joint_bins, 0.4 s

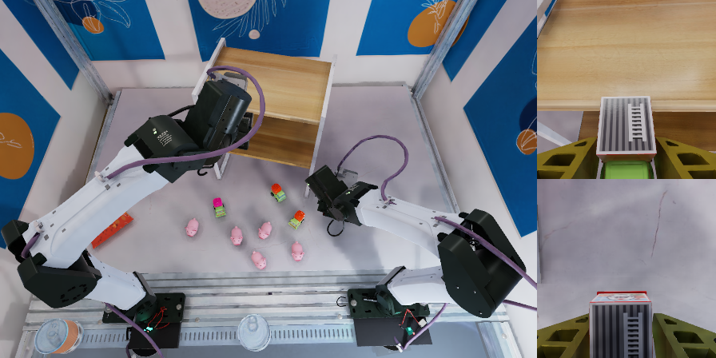R joints 37 79 41 -34 24 53, 258 -201 63, 47 -15 -87, -33 -94 -1, 31. L joints -50 87 100 -53 -32 -21, 323 57 364, 82 -16 -54, -22 -97 -5, 31. Camera -110 -11 850, 50 0 -87, -2 -100 -1

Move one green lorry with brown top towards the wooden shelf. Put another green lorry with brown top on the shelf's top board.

130 128 127 128 129 130 70 130 129 135 125 132 131 71
